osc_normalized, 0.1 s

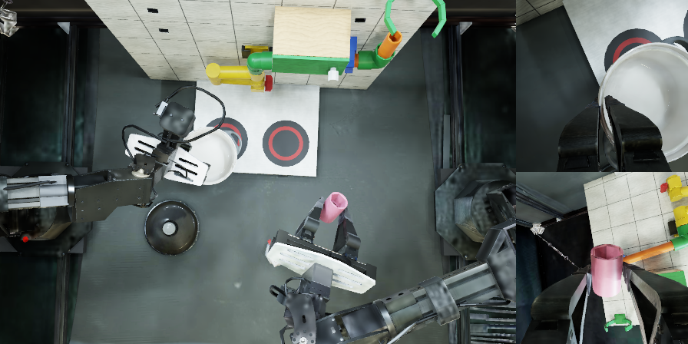R 2 -107 288, 77 -22 -59, 37 92 13, 29. L 128 158 97, 44 -17 -88, -39 -92 -2, 3. Camera -2 0 949, 9 1 -100, 1 -100 -1

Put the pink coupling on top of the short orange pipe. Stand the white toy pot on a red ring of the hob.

[0.036, -0.015, 0.019, -0.012, -0.019, 0.007, 1.00, 0.024, -0.007, -0.005, -0.008, 0.008, 0.019, 1.00]
